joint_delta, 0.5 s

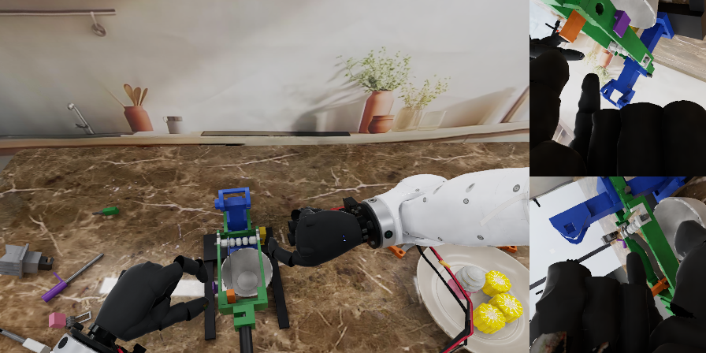R joints -3 -68 -60 -61 -56 21 -78, 460 -52 139, 16 47 -87, 21 -87 -43, 41, tips -4 -122 203, 10 -171 195, -25 -133 94, -8 -135 88, 8 -125 80. L joints 113 -53 -68 -112 40 -3 21, 357 84 162, 15 -95 -26, 99 13 10, 20, tips -5 135 198, 3 158 188, -23 131 94, -13 128 84, 4 124 76. Camera 160 -10 625, 69 0 -73, 0 -100 0

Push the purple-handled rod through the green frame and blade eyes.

R536538504390546477569502t500500500i500500500l500500500 L567539426459466568488503t500500500i500500500
